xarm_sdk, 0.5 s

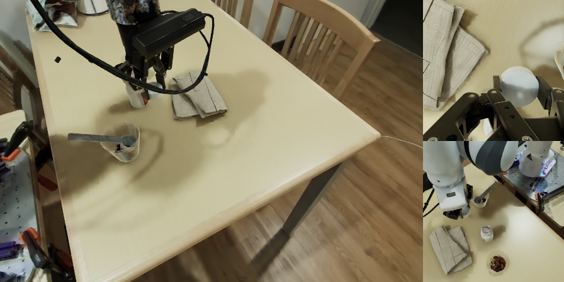R 469 29 119, -1 -1 -100, -94 -34 2, 44. Camera 362 -431 495, 31 54 -78, 87 -50 0
arm.set_servo_cartesian([469.0, 28.6, 119.5, 179.1, -0.3, -70.0])
arm.set_gripper_position(425)

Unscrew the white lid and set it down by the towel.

arm.set_servo_cartesian([491.8, -32.0, 87.0, 180.0, 0.0, -86.9])
arm.set_gripper_position(32)
